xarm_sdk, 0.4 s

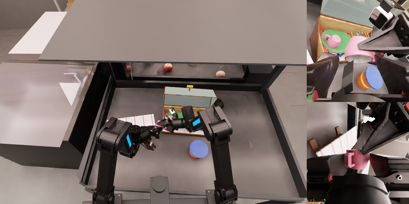R 394 -2 289, 15 91 -40, -2 40 91, 50. L 381 15 290, 60 -71 -38, -43 -68 59, 63. Camera -84 30 1219, 57 0 -82, -3 -100 -2
right.set_servo_cartesian([394.3, -1.7, 288.7, 113.5, 4.5, 172.8])
right.set_gripper_position(504)
left.set_servo_cartesian([380.5, 14.9, 289.6, 122.5, -45.5, 15.9])
left.set_gripper_position(636)

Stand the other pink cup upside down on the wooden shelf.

right.set_servo_cartesian([421.7, -36.0, 261.6, 118.7, 18.3, 173.2])
right.set_gripper_position(371)
left.set_servo_cartesian([363.0, 56.0, 313.1, 122.2, -45.8, 15.7])
left.set_gripper_position(642)
